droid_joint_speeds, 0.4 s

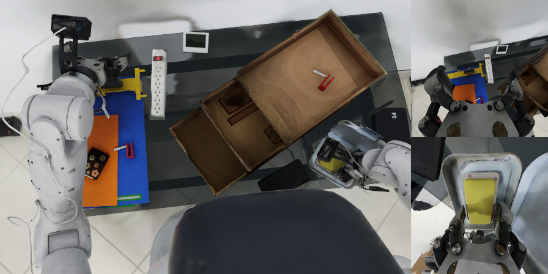R joints 65 20 -89 -104 -47 -30 49, 257 -417 25, 12 14 -98, 78 -63 0, 65. L joints 54 -69 -82 -113 64 8 -80, 556 230 366, 79 -15 -59, -19 -98 0, 120. Camera 185 28 1056, 20 -2 -98, -11 -99 0

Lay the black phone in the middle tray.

[-0.51, -0.19, 0.62, -0.42, 0.21, -0.16, 0.21, 0.46, 0.00, 0.00, 0.00, 0.00, 0.00, 0.00, 0.00, 0.00]
